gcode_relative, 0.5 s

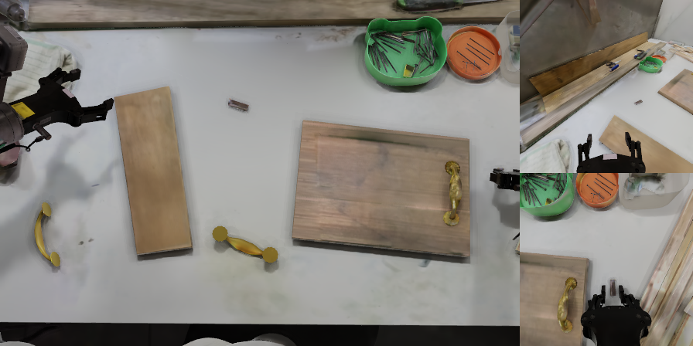R 473 -273 36, 38 18 -91, 30 -95 -6, 27. L 360 427 147, 74 -31 -59, -40 -92 -2, 71. Camera 141 43 866, 24 11 -97, 32 -95 -3

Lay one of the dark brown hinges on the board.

T1 G91 G1 X2.1 Y-3.3 Z-5.5 A-3.0 B-2.3 C0.7 S25.8
